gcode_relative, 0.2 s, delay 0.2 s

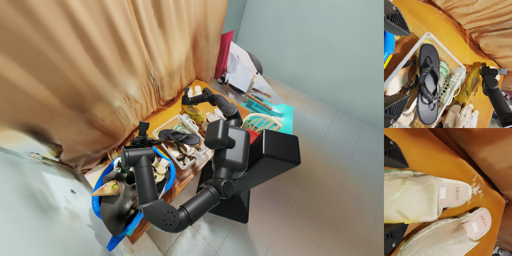R 474 -695 11, 9 -68 -73, -99 -14 0, 82. L 452 36 432, 5 -67 -74, -100 -9 1, 94. Camera 95 383 1259, 16 -50 -85, -95 -30 0

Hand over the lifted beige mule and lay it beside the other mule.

T1 G91 G1 X0.0 Y-0.1 Z1.4 A0.0 B0.0 C0.0 S95.3
T2 G91 G1 X0.0 Y0.0 Z0.0 A0.0 B0.0 C0.0 S94.0
